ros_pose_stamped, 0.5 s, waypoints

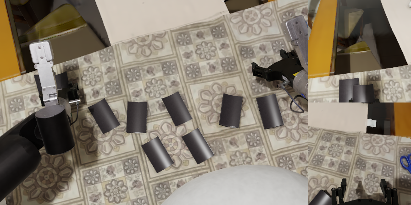R 451 -306 100, 70 14 -70, 20 -98 0, 69. L 518 201 50, 64 1 -77, 0 -100 -1, 47. Camera 110 61 1080, 30 -7 -95, -23 -97 0
right_pose: {position: {x: 0.4510, y: -0.3062, z: 0.0995}, orientation: {x: -0.918, y: -0.095, z: -0.383, w: 0.038}}
right_gripper: {position: 0.0694}
left_pose: {position: {x: 0.5180, y: 0.2005, z: 0.0496}, orientation: {x: -0.941, y: 0.000, z: -0.338, w: 0.007}}
left_gripper: {position: 0.0470}

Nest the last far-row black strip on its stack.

right_pose: {position: {x: 0.4508, y: -0.3062, z: 0.0994}, orientation: {x: -0.918, y: -0.095, z: -0.383, w: 0.037}}
left_pose: {position: {x: 0.5228, y: 0.2206, z: 0.0513}, orientation: {x: -0.940, y: -0.026, z: -0.341, w: 0.015}}
left_gripper: {position: 0.0361}
